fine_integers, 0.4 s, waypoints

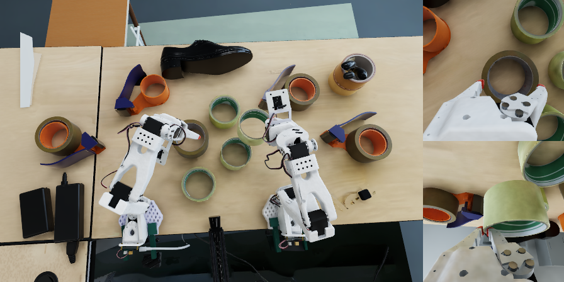R 205 -144 127, 65 9 -75, -14 99 -1, 3. L 208 79 103, 30 -15 -94, -47 -88 -1, 67. Camera 6 14 696, 26 -3 -96, -5 -100 2
20498,-14360,12687,-1775,24180,524,329,20777,7894,10252,29373,-7311,5117,6720

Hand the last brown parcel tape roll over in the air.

20495,-14343,12687,-1791,24175,530,0,15515,2987,8416,27695,-11129,4502,6808
